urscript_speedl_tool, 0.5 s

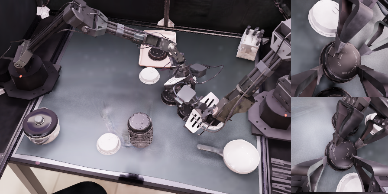R 163 959 656, -29 77 56, 63 -29 72, 54. L 150 960 698, 28 77 -58, -61 -32 -72, 54. Camera 982, 0 80 60, 100 0 0

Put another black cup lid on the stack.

speedl(in_tool([0.021, -0.007, -0.026, 0.03, 0.00, -0.03]), a=5) # right
rq_move(0) # right
speedl(in_tool([0.019, -0.010, -0.034, 0.03, 0.02, 0.01]), a=5) # left
rq_move(2) # left
